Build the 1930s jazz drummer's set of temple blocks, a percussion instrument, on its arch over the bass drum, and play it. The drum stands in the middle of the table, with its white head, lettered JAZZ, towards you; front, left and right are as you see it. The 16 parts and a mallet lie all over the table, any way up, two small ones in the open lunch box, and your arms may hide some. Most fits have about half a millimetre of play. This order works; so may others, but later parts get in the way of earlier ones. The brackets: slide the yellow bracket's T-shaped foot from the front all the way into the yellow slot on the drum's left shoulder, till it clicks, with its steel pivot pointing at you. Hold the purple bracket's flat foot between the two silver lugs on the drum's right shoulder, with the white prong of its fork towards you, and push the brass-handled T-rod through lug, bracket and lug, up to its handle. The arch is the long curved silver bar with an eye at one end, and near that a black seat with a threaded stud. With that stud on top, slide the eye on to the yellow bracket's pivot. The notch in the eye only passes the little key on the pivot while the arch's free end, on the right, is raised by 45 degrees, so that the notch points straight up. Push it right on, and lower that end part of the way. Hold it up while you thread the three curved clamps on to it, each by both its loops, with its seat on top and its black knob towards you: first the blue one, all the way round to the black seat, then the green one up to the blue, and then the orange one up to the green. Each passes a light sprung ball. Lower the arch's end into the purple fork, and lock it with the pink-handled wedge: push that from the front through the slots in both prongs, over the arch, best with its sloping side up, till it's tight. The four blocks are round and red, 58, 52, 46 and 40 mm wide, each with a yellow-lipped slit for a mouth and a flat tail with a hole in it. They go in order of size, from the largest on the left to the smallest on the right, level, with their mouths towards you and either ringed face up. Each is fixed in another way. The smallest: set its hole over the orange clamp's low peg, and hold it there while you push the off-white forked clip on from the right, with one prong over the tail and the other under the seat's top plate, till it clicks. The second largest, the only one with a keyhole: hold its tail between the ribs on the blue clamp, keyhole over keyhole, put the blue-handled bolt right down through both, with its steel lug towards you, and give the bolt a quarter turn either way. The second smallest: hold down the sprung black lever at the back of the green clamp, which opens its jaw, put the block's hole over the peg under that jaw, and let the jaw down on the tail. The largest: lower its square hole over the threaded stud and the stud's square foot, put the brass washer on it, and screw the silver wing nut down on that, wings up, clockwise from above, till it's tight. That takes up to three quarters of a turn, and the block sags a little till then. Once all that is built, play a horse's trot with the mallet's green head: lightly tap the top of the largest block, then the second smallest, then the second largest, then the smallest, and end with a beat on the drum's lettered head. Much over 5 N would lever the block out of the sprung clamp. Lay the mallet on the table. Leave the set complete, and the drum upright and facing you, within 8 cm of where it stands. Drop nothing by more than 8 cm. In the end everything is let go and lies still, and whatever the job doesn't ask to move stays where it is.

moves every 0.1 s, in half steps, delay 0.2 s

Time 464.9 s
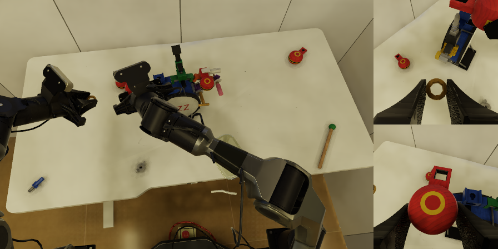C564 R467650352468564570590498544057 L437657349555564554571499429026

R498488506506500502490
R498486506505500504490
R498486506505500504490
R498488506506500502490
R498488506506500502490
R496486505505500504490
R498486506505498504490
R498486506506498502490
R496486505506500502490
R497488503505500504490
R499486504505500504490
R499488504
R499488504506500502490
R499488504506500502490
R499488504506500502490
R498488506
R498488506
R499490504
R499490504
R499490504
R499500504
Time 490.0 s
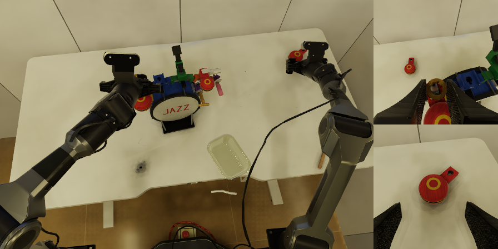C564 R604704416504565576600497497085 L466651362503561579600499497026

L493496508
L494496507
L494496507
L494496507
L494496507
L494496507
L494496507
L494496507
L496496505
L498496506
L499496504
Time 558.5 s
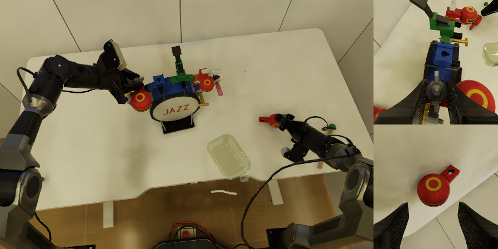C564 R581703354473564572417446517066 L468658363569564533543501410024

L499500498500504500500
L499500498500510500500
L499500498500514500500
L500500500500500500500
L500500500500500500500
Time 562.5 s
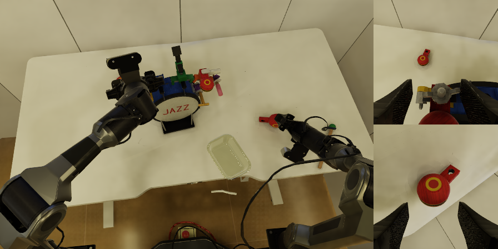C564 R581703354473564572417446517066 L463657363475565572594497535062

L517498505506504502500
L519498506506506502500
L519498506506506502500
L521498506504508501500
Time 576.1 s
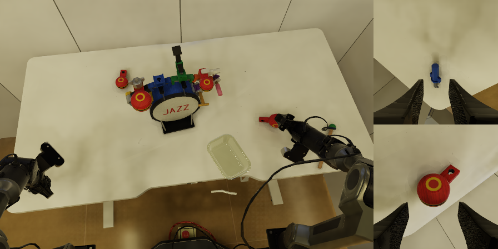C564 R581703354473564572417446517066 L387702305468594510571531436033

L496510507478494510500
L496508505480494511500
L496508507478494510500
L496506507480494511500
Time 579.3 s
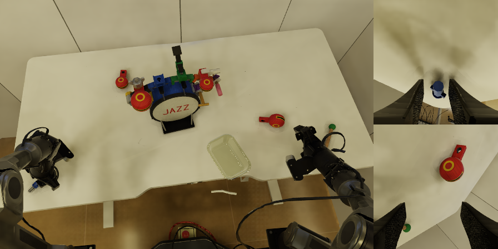C564 R592696337498566575455432559073 L383712307457588481571520433017

R546490528501546525500 L500508494501500498489
R541494524501546525500 L498508493501500498489
R539496524500546527500 L497508495501500498489
R536500521500544527500 L499508496
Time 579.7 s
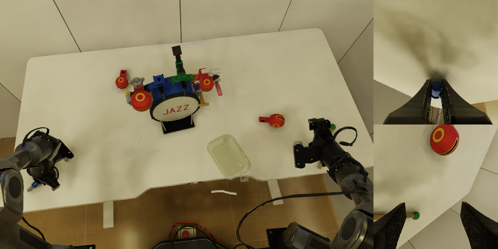C564 R600694341510565575480427565073 L383713306456588481571521433012

R534500520500544529500 L499508496
R532500520502544528500 L499508496
R532500520502546528500 L499508496
R530500517503542526500 L499508496
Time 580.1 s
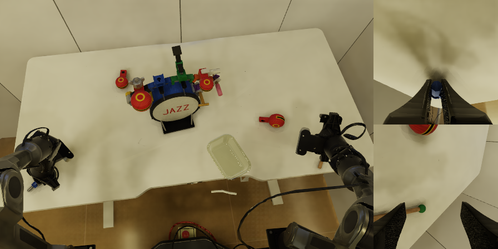C564 R605693344519566572508425566073 L383713306456588481571521433012

R530500517504544528500 L499506496
R529498517504544528500 L502506494
R529498517505544526500 L502506494
R527498516505544526500 L502506494
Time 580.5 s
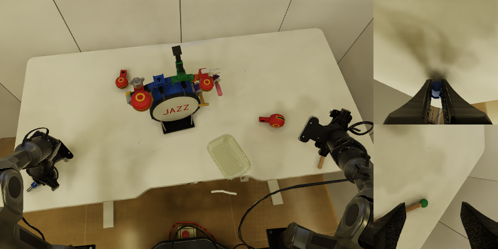C564 R610692346527568568534427559073 L382713306456588481571521433012

R527498516507544525500 L502506494
R525498515509544526500 L502506494
R525498515510544524500 L502506494
R525496515510544522500 L502506494
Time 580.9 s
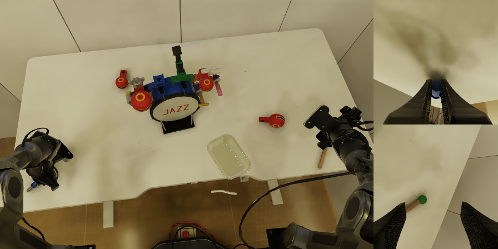C564 R615691348534569563557431544073 L382713306456588481571521433012

R525496515510544522500 L504506495
R523498513510544522500 L504506495
R519498512510542522500 L502506494
R516502511510542524500 L502506494
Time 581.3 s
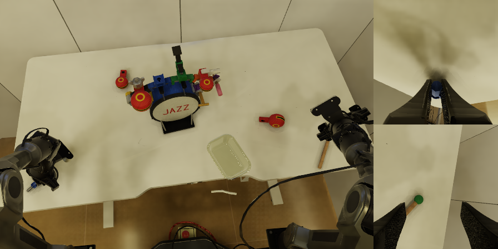C564 R619690350541570558574437524073 L382713306456588481571521433012

R514504510510542524500 L502506494
R510506509509544526500 L502506494
R508506509509544526500 L504506495
R504508507507542527500 L502506494
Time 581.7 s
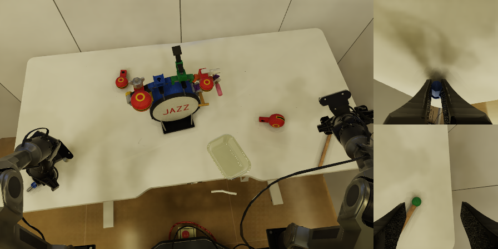C564 R622690352546572552584446501073 L382713306456588481571521433012

R500510506507542527500 L504506495
R496512507507542527500 L504506495
R492512506507542527500 L502506494
R490512505506542529500 L504506495
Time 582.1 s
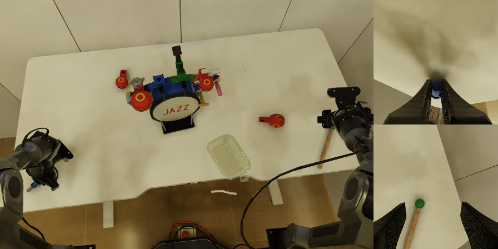C564 R622691352547577544588459478073 L382713306456588481571521433012

R488514505506542529500 L504506495
R484516506506542529500 L502506494
R479516507504540528500 L502506494
R477514508504540530500 L504506495
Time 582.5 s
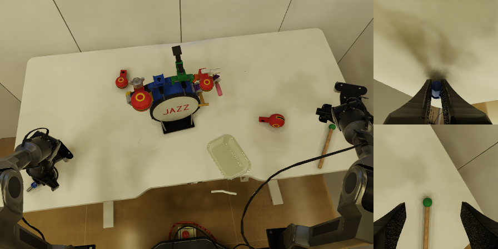C564 R621692353544582536585474455073 L382713306456588481571521433012

R475514507504540530500 L504506495
R469516508504540530500 L504506495
R467516507501540532500 L504506495
R462516508501540532500 L504506495
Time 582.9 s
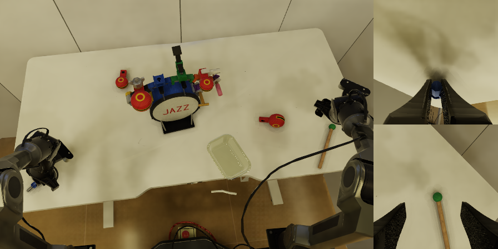C564 R618694353538588529576488436073 L382713306456588481571521433012

R460514509499538531500 L502506494
R456514508499538533500 L502506494
R454514509499538533500 L502506494
R449512510497538532500 L502506494
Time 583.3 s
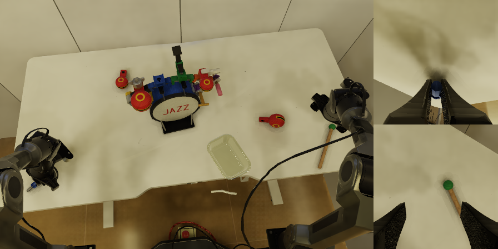C564 R612695354529593523560501420073 L382713306456588481571521433012

R445512509496536534500 L504506495
R441510510494536534500 L504506495
R438508511494536536500 L502506494
R441506510492532533500 L502506494
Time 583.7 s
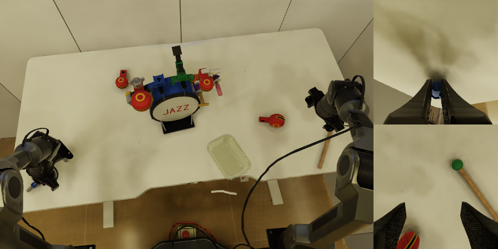C564 R604696356516597517540510409073 L382713306456588481571521433012

R447506510494528529500 L504504495
R454504508493522523500 L504506495
R467504505494514515500 L502506494
R472504504494512513500 L502504494
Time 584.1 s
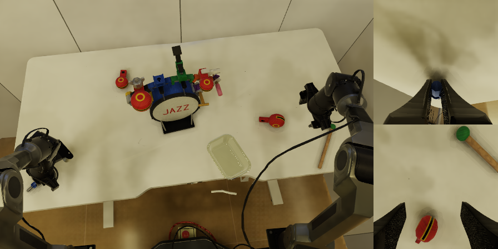C564 R596697357503599514522513403073 L382713306456588481571521432012

R476504504494512513500 L502504494
R474506503494512513500 L502506494
R474504503494512513500 L502506494
R474504503495510511500 L502504494
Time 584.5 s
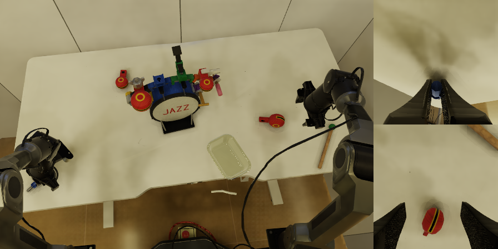C564 R593697358498599512514512402073 L382713306456588481571521432012

R476504504495510511500 L504504495
R482504503496506507500 L504506495
R487504502494502505500 L502506494
R491506502 L502504494
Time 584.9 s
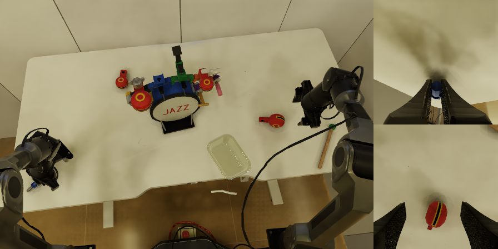C564 R590697358493599511507511401073 L382713306456588481571521432012

R494506500 L502504494
R494506500 L502504494
R494504500 L502504494
R494504500 L502504494
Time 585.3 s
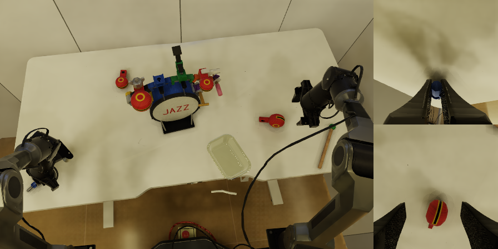C564 R590697358493599510507510401073 L382713306456588481571521432012

R494504500 L502504494
R493504502 L502504494
R493504502 L502504494
R494504500 L502504494
R496504501 L502504494
R496504501 L502504494
R496504501 L502504494
R496504501 L502504494
R496504501 L502504494
R496502501 L502504494
L502504494
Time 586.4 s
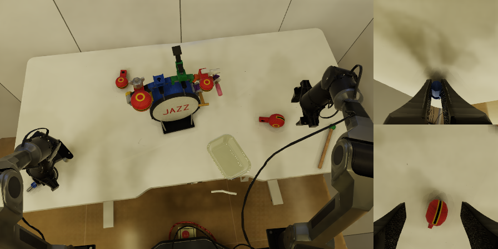C564 R590697358493599509507510401073 L382713306456588481571521432012

L502504494
L502504494
R486502498495514509500 L504504495
R475504499492524514500 L504504495
R476504497492524514500 L502504494
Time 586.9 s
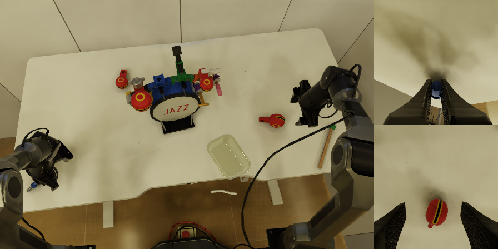C564 R589697358492599508506509401073 L382713306456588481571521432012

R476504497492522512500 L502504494
R480502498494520513500 L504504495
R480502498494520513500 L504504495
R480502498493520510500 L502504494
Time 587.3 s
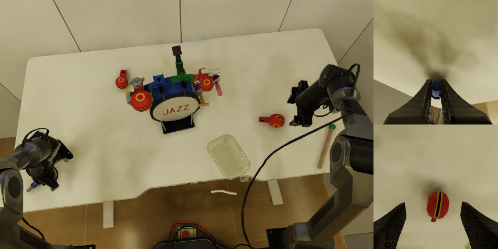C564 R585698358485599506492504400073 L382713306456588481570521432012

R488502499496514507500 L502504494
R488502499496514507500 L504504495
R486502498495514509500 L504504495
R488502499493512508500 L504504495
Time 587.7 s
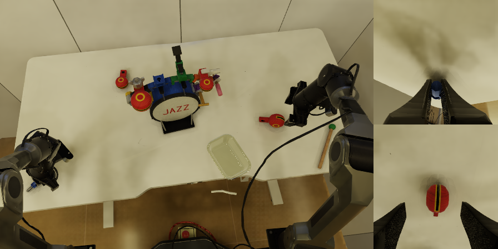C564 R582698358480598505482501402073 L382713306456588481570521432012

R492502498496508505500 L504504495
L504504495
L504504495
L504504495
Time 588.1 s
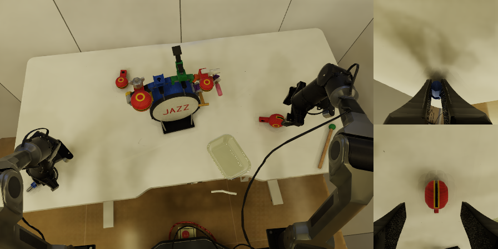C564 R581698358477597504477498403073 L382713306456588481570521432012

L504504495
L504504495
L504504495
L504504495
R496512499500500500495 L504496495
R492520498499500502495 L504488495
R485534500 L504464495
R482544503501500502500 L504440499
